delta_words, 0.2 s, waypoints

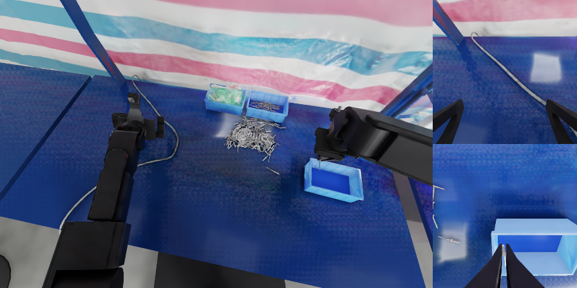R 308 502 248, 1 100 0, 96 -1 -26, 4. L -233 507 393, -6 52 85, 99 13 -1, 99. Base. Camera 584, 1 86 50, 100 -1 0

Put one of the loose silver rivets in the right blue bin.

R right 24 up 1 near 16 tipaway 0 close 4 L right 0 B500500500
